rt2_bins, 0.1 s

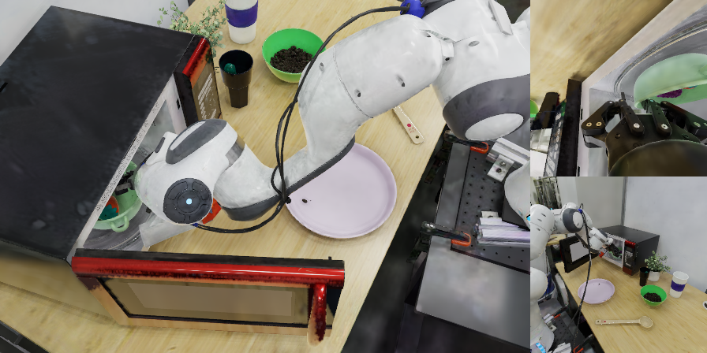R 775 270 95, 60 -40 -69, 65 75 12, 37. Camera 339 714 972, 19 -50 -84, -94 -35 0

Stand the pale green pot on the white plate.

0 128 128 128 128 128 128 145
